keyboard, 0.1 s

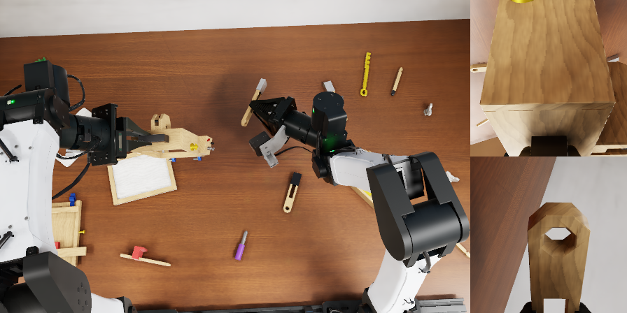R 47 773 424, -79 26 55, -26 -96 8, 17. L -170 670 299, 66 72 22, -3 -27 96, 14. Camera 896, 0 93 37, 100 0 0

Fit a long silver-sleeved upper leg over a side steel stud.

R> a6 r1 s8 i1 q2 j1 x17 L> x14
